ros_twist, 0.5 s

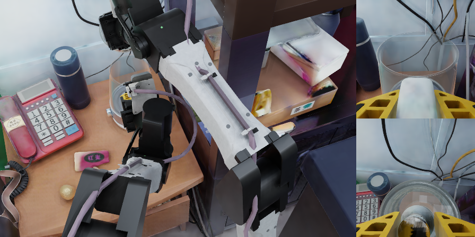R 503 -44 351, 81 7 -58, 9 -100 0, 30. L 471 -50 159, 98 -2 -22, -2 -100 1, 26. Camera -98 55 916, 52 -19 -83, -34 -94 0

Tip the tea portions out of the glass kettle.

right_twist: {linear: {x: 0.000, y: 0.000, z: 0.000}, angular: {x: 0.00, y: 0.00, z: 0.00}}
right_gripper: {position: 0.000}
left_twist: {linear: {x: 0.000, y: 0.000, z: -0.002}, angular: {x: 0.00, y: 0.00, z: 0.00}}
left_gripper: {position: 0.054}
